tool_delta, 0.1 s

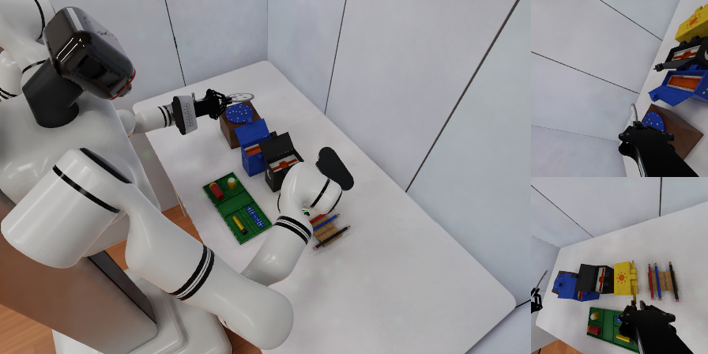R 72 732 471, -3 87 49, 52 43 -74, 15. L -115 671 808, 76 23 61, 4 91 -41, 4. Camera 847, 0 80 61, 100 0 0

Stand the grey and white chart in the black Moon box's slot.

R500500500500500500499 L524481514495493482496
